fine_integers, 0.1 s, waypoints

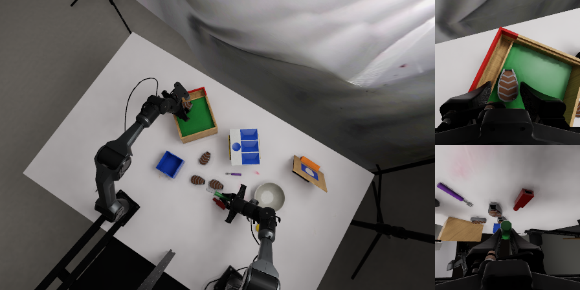R 281 -65 87, -7 75 -66, -99 -13 -4, 16. L 521 303 111, 44 -13 -89, -30 -95 -1, 57. Camera 276 -30 1187, 16 10 -98, 54 -84 0
28122,-6539,8695,-18522,15867,7936,1639,52127,30329,11060,29583,-4643,7127,5689

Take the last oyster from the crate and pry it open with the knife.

28057,-6511,8682,-18588,15894,7939,0,51813,30215,10260,29599,-4672,6832,5828
